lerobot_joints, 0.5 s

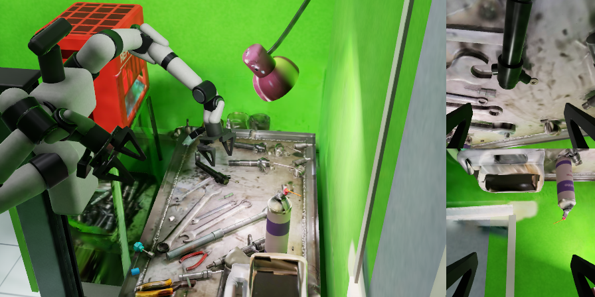R joints 46 72 122 -142 14 -67 -77, 278 -247 401, 77 1 -64, 0 100 1, 89. L joints -44 73 -61 -108 -116 -45 6, 393 286 91, 25 -18 -95, 50 86 -3, 89. Camera 628 -1183 1077, -13 83 -54, 99 15 0
{"right_j1.pos": 45.7, "right_j2.pos": 71.8, "right_j3.pos": 122.0, "right_j4.pos": -142.2, "right_j5.pos": 13.6, "right_j6.pos": -67.2, "right_j7.pos": -77.0, "right_grip.pos": 99, "left_j1.pos": -44.5, "left_j2.pos": 73.2, "left_j3.pos": -60.7, "left_j4.pos": -107.8, "left_j5.pos": -115.9, "left_j6.pos": -44.7, "left_j7.pos": 5.8, "left_grip.pos": 99}

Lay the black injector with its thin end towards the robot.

{"right_j1.pos": 45.7, "right_j2.pos": 71.8, "right_j3.pos": 122.0, "right_j4.pos": -142.2, "right_j5.pos": 13.6, "right_j6.pos": -67.2, "right_j7.pos": -77.0, "right_grip.pos": 99, "left_j1.pos": -49.6, "left_j2.pos": 73.7, "left_j3.pos": -70.5, "left_j4.pos": -105.7, "left_j5.pos": -123.5, "left_j6.pos": -43.2, "left_j7.pos": 11.3, "left_grip.pos": 99}
